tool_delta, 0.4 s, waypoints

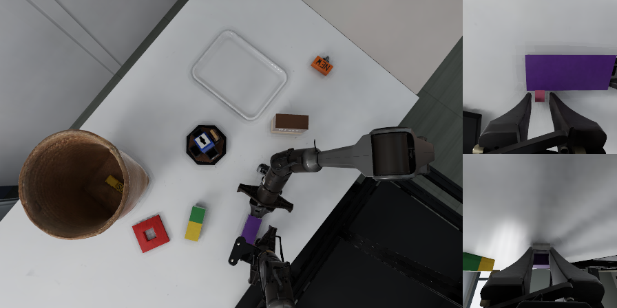R 80 920 -107, -25 73 -63, 93 0 -37, 23. L 79 916 -215, -9 100 3, 38 1 92, 29. Camera 938, 0 100 7, 100 0 0

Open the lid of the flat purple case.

R500500500500500500477 L500500500500500500491
